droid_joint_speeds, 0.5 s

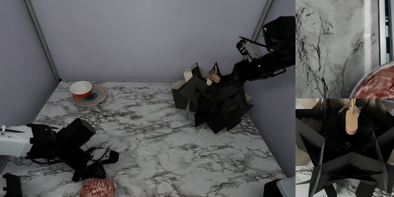R joints 10 79 90 -61 -2 -4, 349 -339 310, 64 14 -75, 24 -97 2, 56. L joints -55 70 30 -23 23 26, 98 147 59, -7 -57 -82, -99 -4 11, 7. Camera -184 -2 647, 76 -1 -65, 0 -100 1

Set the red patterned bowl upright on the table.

[0.01, -0.01, 0.00, 0.00, 0.00, 0.00, 0.40, -0.05, 0.30, 0.52, -0.15, 0.02, -0.20, 1.00]
